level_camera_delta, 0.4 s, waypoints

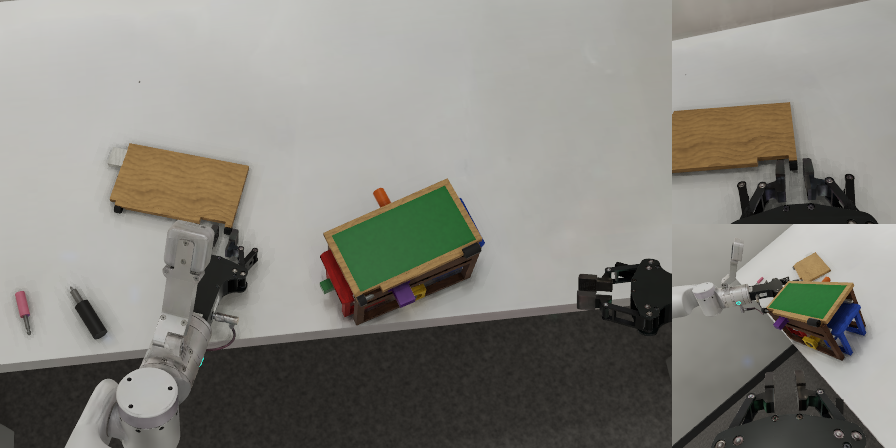R 258 903 305, -95 26 16, 27 48 83, 19. L -134 1040 415, 20 40 90, 98 0 -21, 17. Camera 1060, 0 92 39, 100 0 0

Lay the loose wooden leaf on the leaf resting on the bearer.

R500500500500500500501 L503506511500500500499
